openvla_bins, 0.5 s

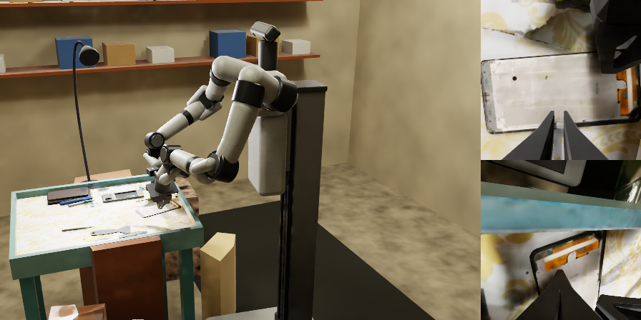R -276 154 1902, 24 96 -11, 44 -21 -87, 0. L -293 165 1834, -19 73 65, 87 -18 46, 8. Base. Camera 812, 0 -94 -34

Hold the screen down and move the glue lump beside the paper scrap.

132 120 126 128 129 127 0 125 124 127 128 128 129 5 128 128 128
